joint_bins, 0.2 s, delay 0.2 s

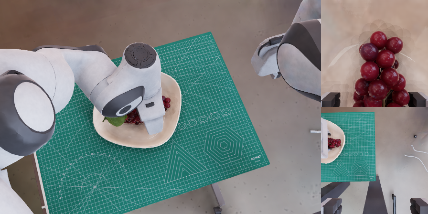R joints -1 -38 0 -159 0 119 45, 324 -252 392, -4 -1 -100, -1 -100 1, 78. L joints 17 55 -37 -117 67 148 66, 483 18 39, 0 0 -100, -100 1 0, 78. Camera 55 114 1067, 37 -12 -92, -31 -95 0

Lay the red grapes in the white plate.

128 128 128 128 128 128 128 254 143 111 109 118 112 118 137 254
